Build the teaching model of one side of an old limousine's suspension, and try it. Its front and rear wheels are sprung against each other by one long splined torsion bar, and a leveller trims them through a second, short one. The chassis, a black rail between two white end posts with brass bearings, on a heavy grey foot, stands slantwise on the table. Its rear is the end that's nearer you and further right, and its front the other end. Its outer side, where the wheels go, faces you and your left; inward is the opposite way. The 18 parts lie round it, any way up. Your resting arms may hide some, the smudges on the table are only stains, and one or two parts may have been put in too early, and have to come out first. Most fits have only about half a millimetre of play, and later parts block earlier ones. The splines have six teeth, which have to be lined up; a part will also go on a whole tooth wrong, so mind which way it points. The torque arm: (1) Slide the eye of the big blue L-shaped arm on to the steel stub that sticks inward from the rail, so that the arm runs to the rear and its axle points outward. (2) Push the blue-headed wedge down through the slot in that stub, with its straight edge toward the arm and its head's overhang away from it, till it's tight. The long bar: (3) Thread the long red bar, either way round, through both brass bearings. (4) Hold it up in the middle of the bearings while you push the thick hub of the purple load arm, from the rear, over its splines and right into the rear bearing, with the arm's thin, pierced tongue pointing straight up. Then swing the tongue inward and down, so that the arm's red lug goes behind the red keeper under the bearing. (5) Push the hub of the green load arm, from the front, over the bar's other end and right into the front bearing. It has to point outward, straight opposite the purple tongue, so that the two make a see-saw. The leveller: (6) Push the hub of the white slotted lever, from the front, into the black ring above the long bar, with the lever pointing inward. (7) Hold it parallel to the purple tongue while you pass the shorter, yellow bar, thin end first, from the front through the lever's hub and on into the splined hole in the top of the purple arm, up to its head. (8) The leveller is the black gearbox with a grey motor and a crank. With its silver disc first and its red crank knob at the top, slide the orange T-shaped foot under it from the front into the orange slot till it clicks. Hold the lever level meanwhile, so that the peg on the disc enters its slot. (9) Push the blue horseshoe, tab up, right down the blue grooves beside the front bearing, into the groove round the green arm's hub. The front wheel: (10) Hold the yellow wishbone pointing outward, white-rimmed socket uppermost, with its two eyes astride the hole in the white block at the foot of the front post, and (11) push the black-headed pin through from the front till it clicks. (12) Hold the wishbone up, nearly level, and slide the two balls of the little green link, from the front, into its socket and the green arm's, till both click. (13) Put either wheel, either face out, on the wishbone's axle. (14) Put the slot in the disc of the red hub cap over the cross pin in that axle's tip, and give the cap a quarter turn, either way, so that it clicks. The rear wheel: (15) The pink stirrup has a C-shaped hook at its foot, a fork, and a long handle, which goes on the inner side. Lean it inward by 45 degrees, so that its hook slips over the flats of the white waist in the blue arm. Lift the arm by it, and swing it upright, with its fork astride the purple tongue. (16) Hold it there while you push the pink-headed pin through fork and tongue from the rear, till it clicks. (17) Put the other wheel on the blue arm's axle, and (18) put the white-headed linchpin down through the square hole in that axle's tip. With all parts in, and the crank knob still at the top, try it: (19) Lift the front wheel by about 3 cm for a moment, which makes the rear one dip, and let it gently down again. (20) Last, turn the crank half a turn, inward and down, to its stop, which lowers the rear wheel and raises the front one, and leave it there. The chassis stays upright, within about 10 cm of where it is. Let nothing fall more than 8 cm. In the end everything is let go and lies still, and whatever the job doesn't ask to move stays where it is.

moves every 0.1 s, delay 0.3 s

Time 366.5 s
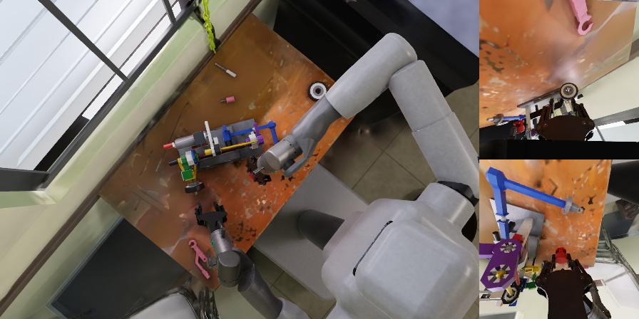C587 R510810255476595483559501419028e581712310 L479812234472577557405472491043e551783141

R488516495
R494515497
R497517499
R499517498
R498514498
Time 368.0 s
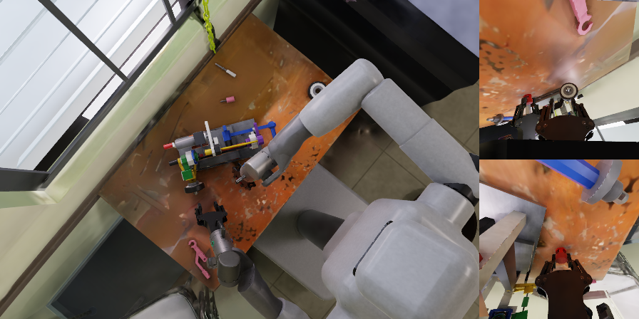C587 R502829252479597485561501421028e570721301 L479812234472577557405472491043e551783141

hold
R499501500500500500516
R499500500500500500516
R500500500500500500513
hold
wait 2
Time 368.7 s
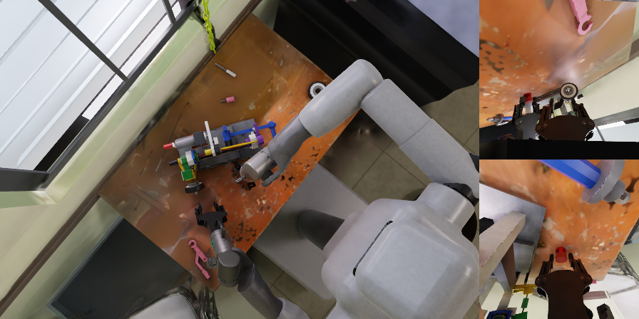C587 R502830251479597485561501421041e570721301 L479812234472577557405472491043e551783141

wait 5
R503488502
R505476504
R496466502499502502500
R489464498499503504500
R487467497499502504500
R485470495498503505500
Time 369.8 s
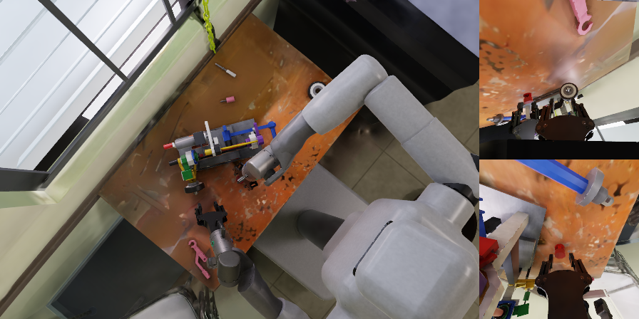C587 R503822252478596485560501420042e571717303 L479812234472577557405472491043e551783141

R481470493497504506500
R480469491497504505500
R486480495498503503500
R486480495498502504500
R482474493498504505500
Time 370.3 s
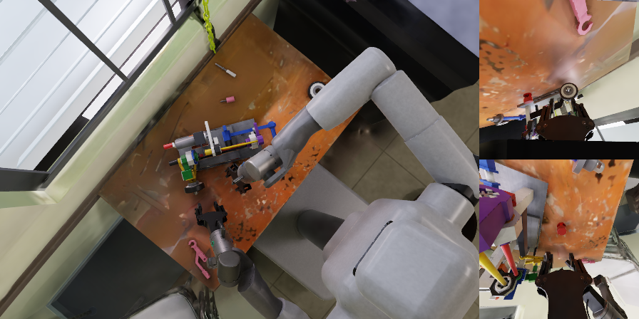C587 R495806249469594483555503416042e573712305 L479812234472577557405472491043e551783141

R478468492498504506500
R487480493498502503500
R487480494498503503500
R483474494498504505500
R479468492498504506500
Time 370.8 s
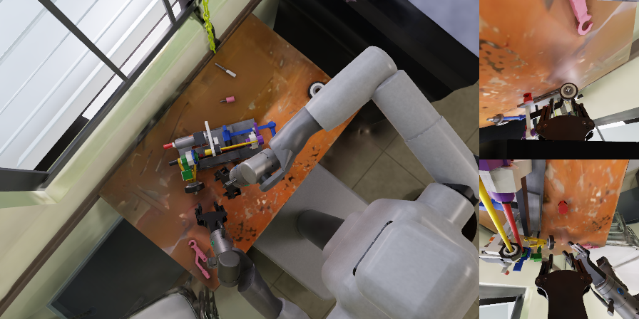C587 R487795246462591482550504414042e572710304 L479812234472577557405472491043e551783141

R487481494498502503500
R486480494498502504500 L505502503499501498500
R482474494498504505500 L511503506499503496500
R478468491497504506500 L513503509500504496500e499501505
R486480494498502503500 L508502505e501501504
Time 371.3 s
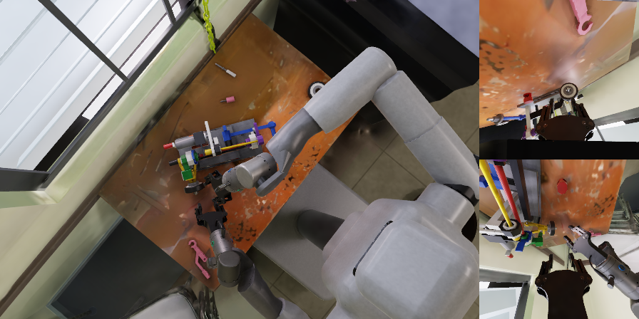C587 R480784243455587482545504411042e571707303 L479813234473578557404473491043e551783141

R487481495499503503500 L516505510500504495500
R483475493498504504500 L527508516499507492500
R485477493498502504500 L522506514500505494500
R493489498 L519505512500505494500
R498497500 L522506513499506493500
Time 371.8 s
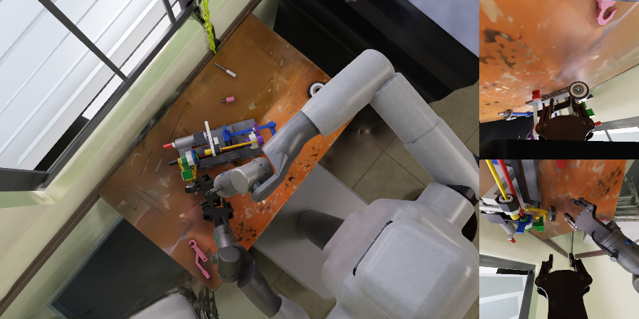C587 R472772240447583482539504408042e569705301 L488815239485580558402482499043e549784143

L520505513499505494500
L516505510500504495500
L508503506500502497500
L507502505500502498500e494500499
L509502506500502498500e494500499
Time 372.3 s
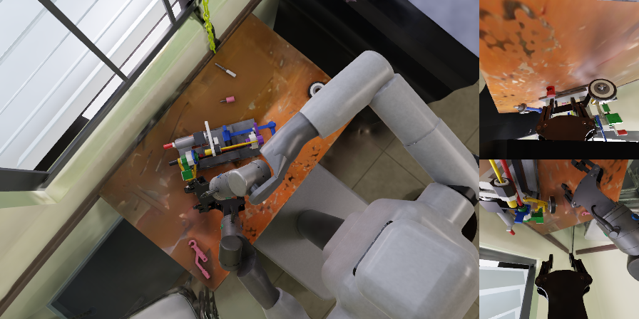C587 R470770239446582482538505408042e568704300 L497818244498582558401492508043e546784145

L508503504500502498500
L507502504500502498500
L507502504500502498500
L507502505500502498500
L507502505500502498500
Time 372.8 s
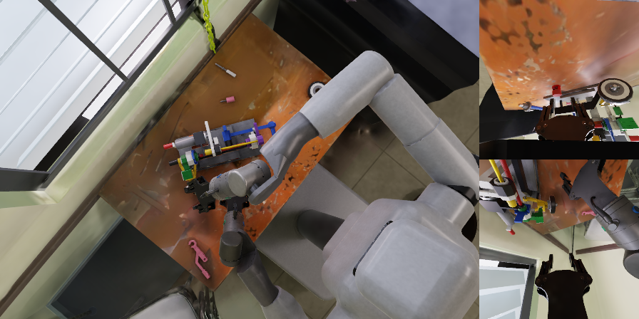C587 R470769239446582481538504408042e568704300 L501819246503582558401496511043e545784146

L506501504
L504500502
L502500502
L502500501
L502500501
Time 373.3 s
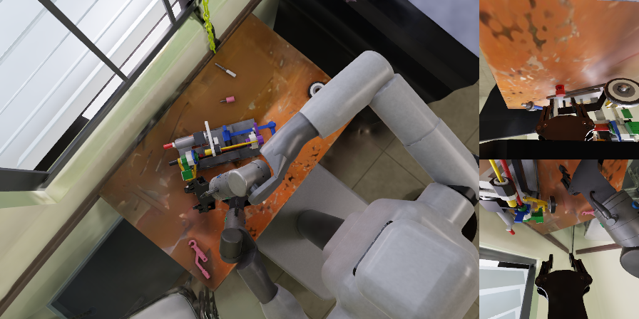C587 R470769239446582481538504408042e568704300 L503820247506582557401498513043e544784147

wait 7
L501506505500499499500
L501511510500498499500
L502512511500498500500
L501508508
L501507505
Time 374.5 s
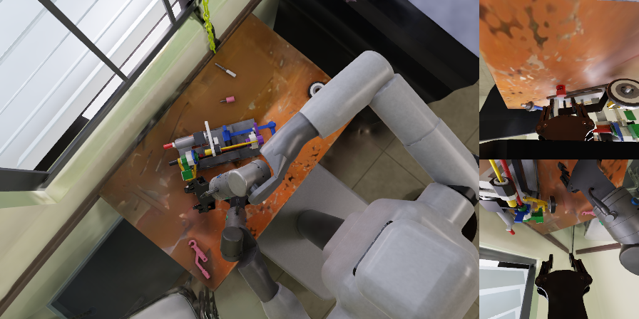C587 R470769239446582481538504408042e568704300 L504822250506581558401499512043e545785148

L500507504500499499500
L500506505
L500505506
L500505505
L500505505
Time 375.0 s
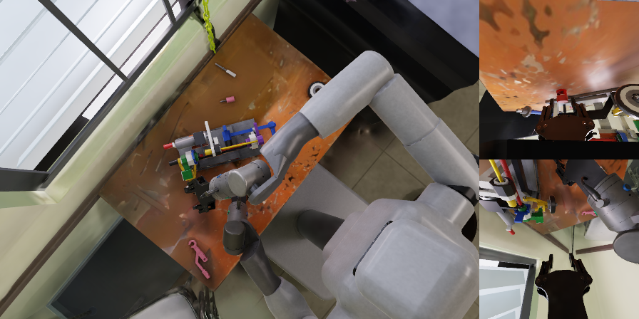C587 R470769239446582481538504408042e568704300 L504826252505581558401499510043e547785151

L499503504
L499501502
hold
L500500501500500500460
L500500501500500500460
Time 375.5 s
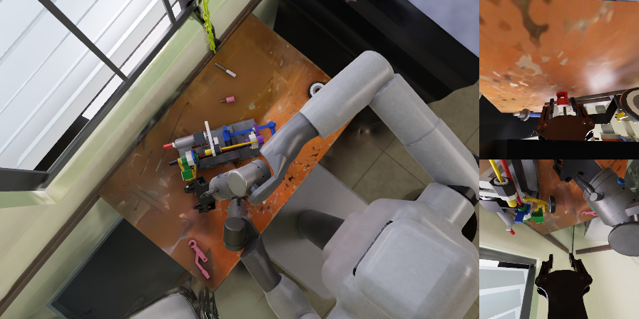C587 R470769239446582481538504408042e568704300 L504828254505581558401499510043e548785152

L499500501500500500471
L499500500500500500474
L499500500500500500474
L499500500500500500474
hold
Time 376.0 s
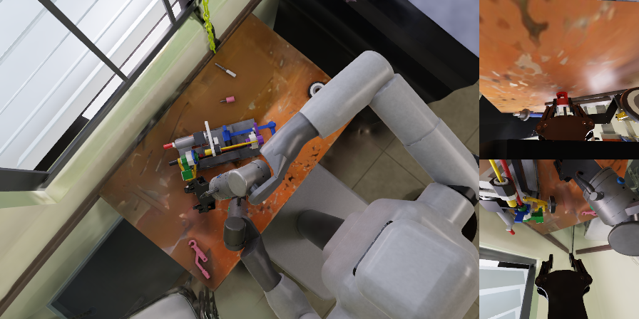C587 R470769239446582481538504408042e568704300 L505828254505581558401499510028e547785152

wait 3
L499486500
L499473500500500501490
L494472499503505508490
L492480497505510513490
L491489493504510515490
L491492492504510515490
L492496492504511514490
L491498492504510514490
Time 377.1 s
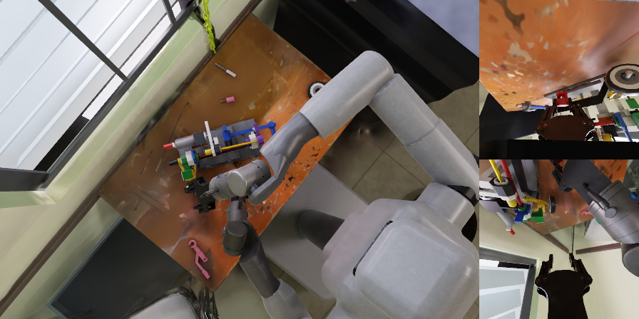C587 R470769239446582481538504408042e568704300 L501817253499579562404483520028e544784148

L491500492504510515490e510496485
L492502492504511515490e512497487
L493503492505510514490
L491503491504510514490
L492504490503510514490
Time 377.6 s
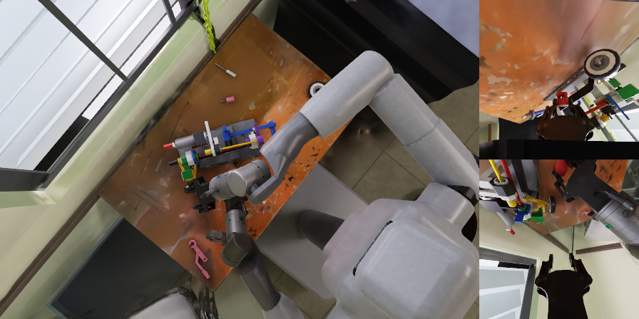C587 R470769239446582481538504408042e568704300 L497816250492571570418455536028e545782139

L491503491504510514490e507496490
L492504491504510514490e508497492
L491504492504509514490
L491504492504510514490
L491504492504511514490
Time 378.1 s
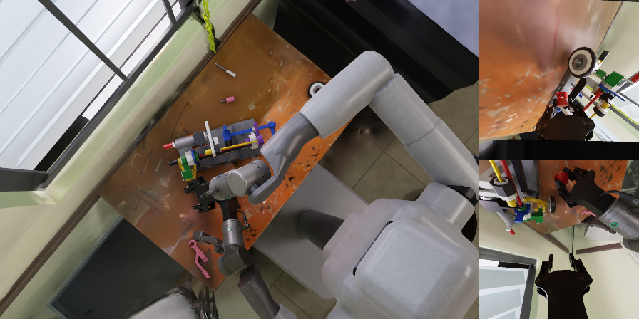C587 R470769239446582481538504408042e568704300 L492816247488561578442432545028e546779131

L491504491503511514490
L491504491503510514490e494494490
L491504491504510515490e494495492
L492504492504510514490
L491504491504510514490
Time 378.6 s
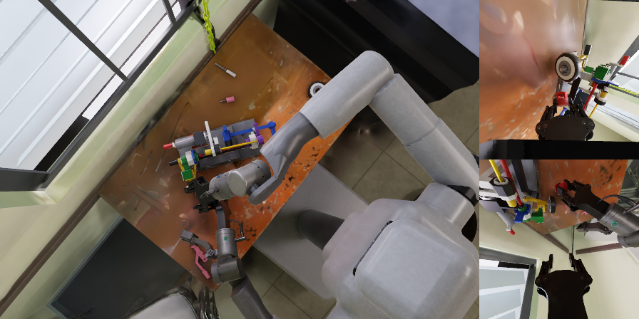C587 R470769239446582481538504408042e568704300 L488817244489551585473416547028e542776125

L490502492504511514490
L490502493504511514490
L491502494504510515490
L492503494504510514490
L492502494504511514490
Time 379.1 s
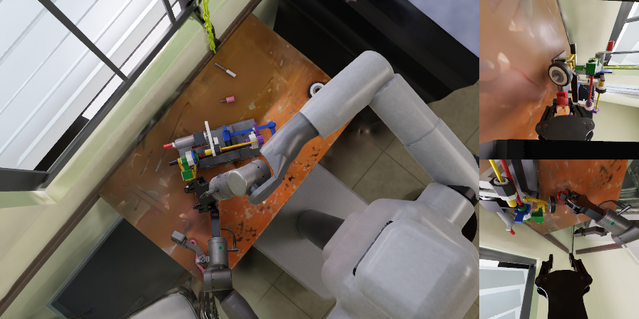C587 R470769239446582481538504408042e568704300 L483818240494540591506409541028e536773122

L491502493504511515490
L491502493504510514490
L491504494504510514490
L490504494504511515490
L490507494504511515490
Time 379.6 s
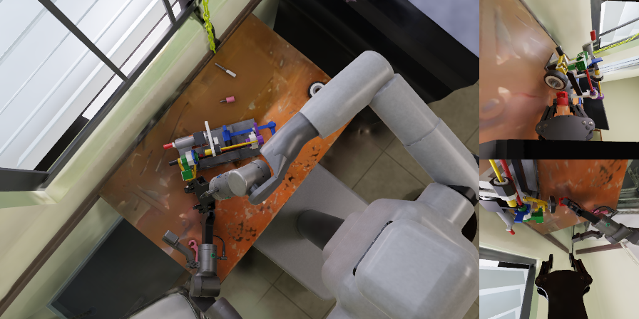C587 R470769239446582481538504408042e568704300 L479819237502532595538412529028e527769121

L490509494504510515490
L492510495504509512490
L493509496503508510490
L493508497502506508490
L496504498501503504490
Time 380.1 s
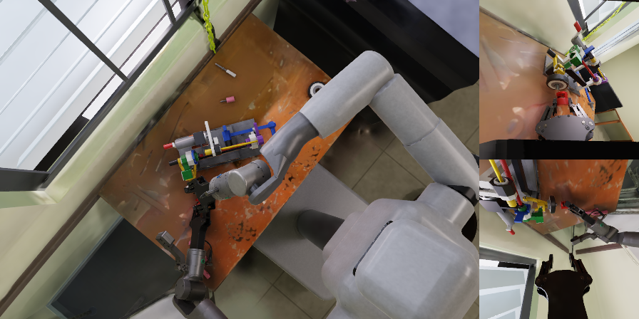C587 R470769239446582481538504408042e568704300 L474822234513525596564424511028e518767123

L498501503501501502490
L499500506501501502490
L498500508501502502490
L498499508
L498499506501501502490
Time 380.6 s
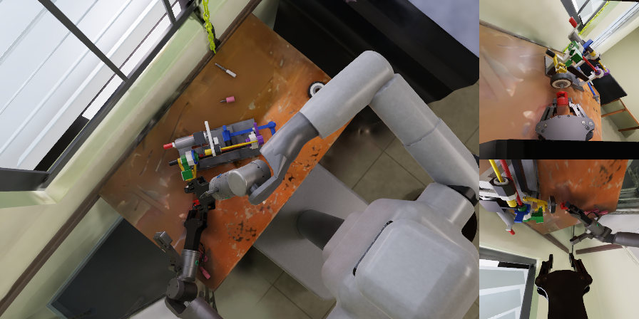C587 R470769239446582481538504408042e568704300 L472824234517525595571429506028e514767127

L500500503
hold
hold
hold
hold
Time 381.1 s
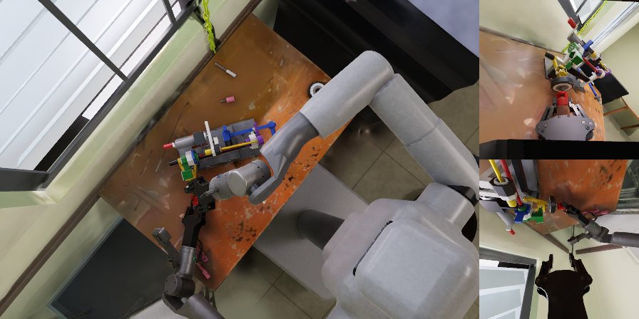C587 R470769239446582481538504408042e568704300 L471824236517524595572431504028e513768129

hold
hold
L501500501499500499490
L502500502498500499490
L501499502
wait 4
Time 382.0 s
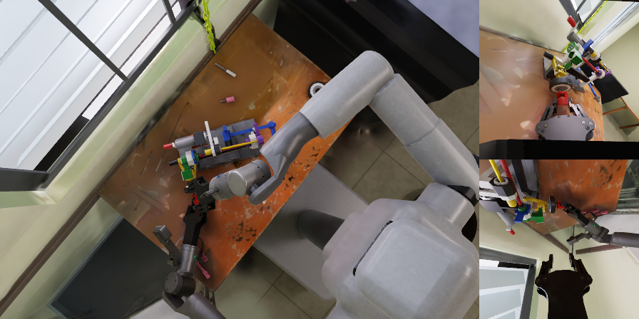C587 R470769239446582481538504408042e568704300 L472824237518525595572431505028e513768129

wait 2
L500501501
L499500502
L499500504500501499490
L499500505
L499499505
L499499505
L499499504
L499500502
hold
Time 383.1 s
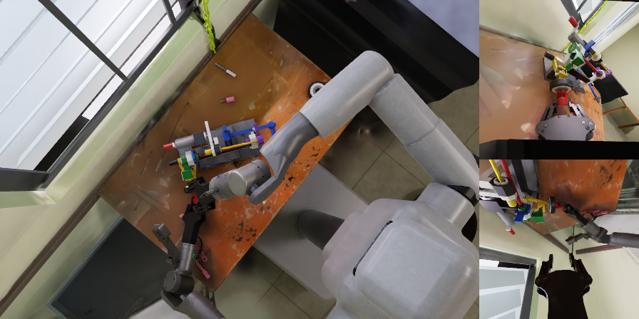C587 R470769239446582481538504408042e568704300 L471824238519526595571430505028e512768130

hold
L500499503
L500498504
L499498504
L499498505
L499499504
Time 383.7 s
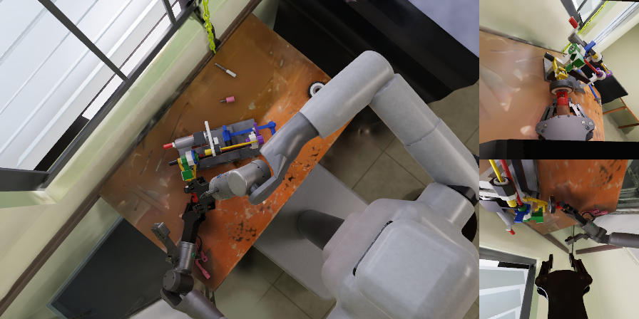C587 R470769239446582481538504408042e568704300 L471824239519526595571430505028e512768131

L499499502
L499498502
L499498502
L499499502
L499499502
L499498502
L499498502
L499498502
L499498502
L499499502
L499499501
L499499501
L499499501500500505490
L499499501499499509490
L499499500498497514490
L498499500497497517490
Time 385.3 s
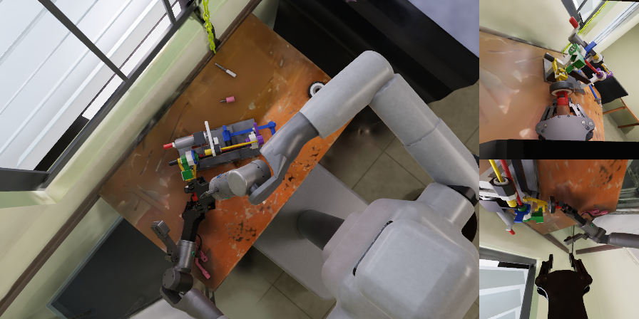C587 R470769239446582481538504408042e568704300 L471824240519527595573432505028e512768130

L499499500496497518490
L499499500496497518490
L500498499496497518490
L500498499496497518490
L500498499496497518490
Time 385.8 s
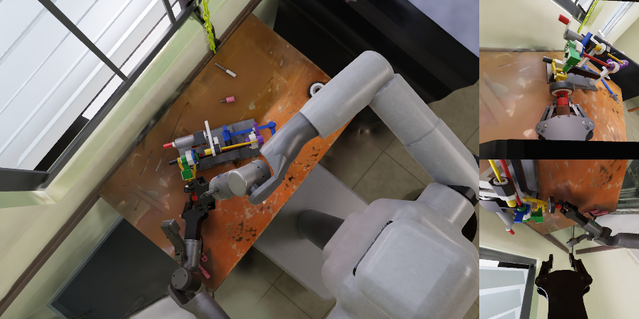C587 R470769239446582481538504408042e568704300 L470824240505536593589457512028e515766124

L501499500496497517490
L502499500496497517490
L502498500495497518490
L502498500495497518490
L502499500496498517490
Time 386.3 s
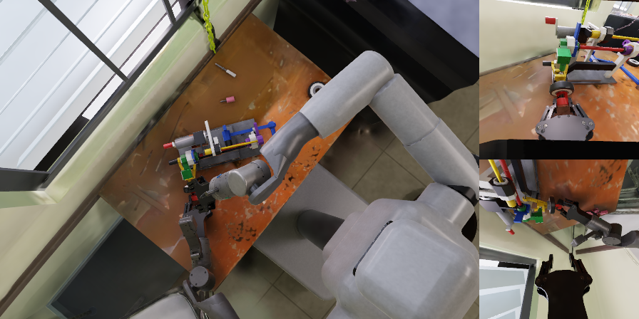C587 R470769239446582481538504408042e568704300 L469824240485542589597491521028e519764119

L502499500496498517490
L502499500496497517490e511505500
L503500501496497517490e511507501
L503500501496497516490
L503500501496497516490
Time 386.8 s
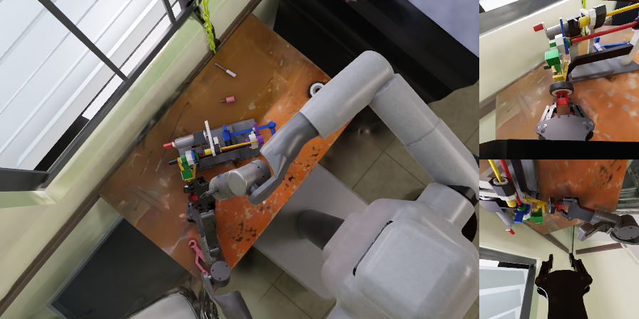C587 R470769239446582481538504408042e568704300 L468823239465542584593526525028e522765117

L503500501496497517490
L503500501496498517490
L502501500495498517490
L502501500496497515490
L502502501497498512490
